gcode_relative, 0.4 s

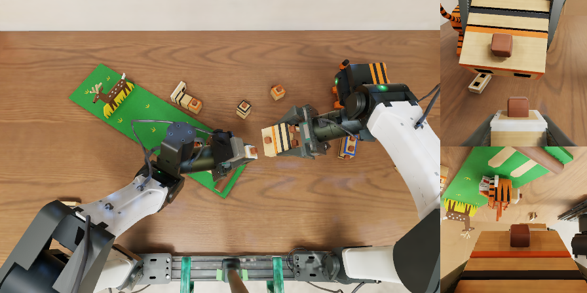R 281 -106 200, -2 79 -61, -99 -8 -8, 63. L 260 -37 164, 19 -95 -26, -98 -19 -3, 31. Camera 65 33 784, 33 -1 -95, -1 -100 0

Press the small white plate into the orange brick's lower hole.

T1 G91 G1 X-0.3 Y0.7 Z1.0 A0.0 B-0.2 C-0.1 S22.8
T2 G91 G1 X0.0 Y0.0 Z0.0 A0.0 B0.0 C0.0 S0.0
